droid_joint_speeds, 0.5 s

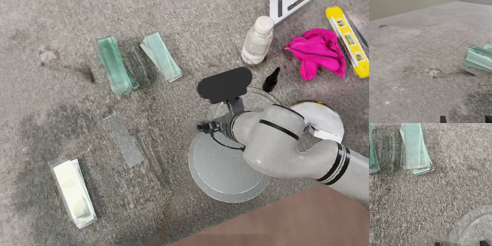R joints 49 99 -122 -96 -142 -82 225, 416 -88 16, 42 14 -90, 32 -95 1, 62. L joints -1 -102 24 96 110 105 -123, 335 413 133, 75 -31 -58, -39 -92 -1, 62. Camera 148 -2 705, 36 -1 -93, 0 -100 1

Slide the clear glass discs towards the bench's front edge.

[-0.25, -0.06, -0.10, -0.50, -0.11, -0.18, 0.19, 0.00, 0.00, 0.00, 0.00, 0.00, 0.00, 0.00, 0.00, 0.00]
